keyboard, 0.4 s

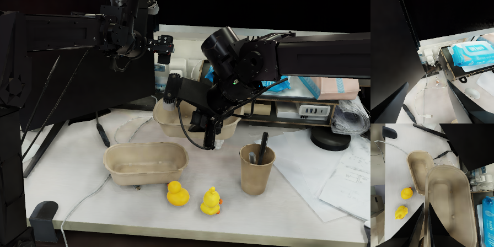R 17 443 656, -45 80 39, 15 -36 92, 6. L -86 373 873, 28 50 82, 95 0 -32, 77. Camera 610, 0 55 83, 100 0 0

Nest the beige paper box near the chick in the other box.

R> a33 f10 s6 k2 q6 j2 x5
